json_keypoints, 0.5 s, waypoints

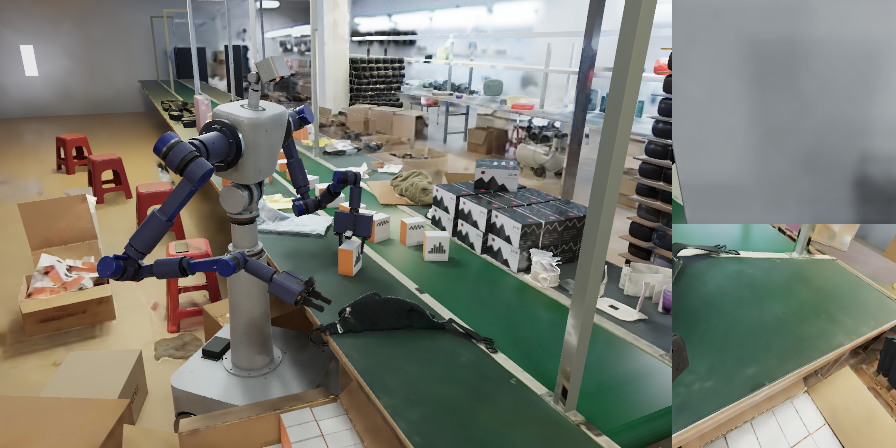R 454 -423 623, 93 2 -36, 12 -96 27, 82. L 347 141 554, -1 -16 -99, -100 3 1, 82. Camera 933 -1609 1333, -33 88 -34, 94 35 0
{"right": {"points": [341.6, -425.4, 665.6, 447.4, -374.5, 608.8, 459.8, -471.9, 636.4]}, "left": {"points": [348.6, 160.6, 672.1, 296.0, 142.4, 554.2, 397.6, 139.2, 553.3]}}

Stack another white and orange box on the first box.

{"right": {"points": [340.5, -424.4, 662.8, 446.3, -373.5, 606.0, 458.7, -470.9, 633.5]}, "left": {"points": [349.2, 162.5, 704.6, 297.1, 144.4, 586.5, 399.0, 141.0, 586.0]}}
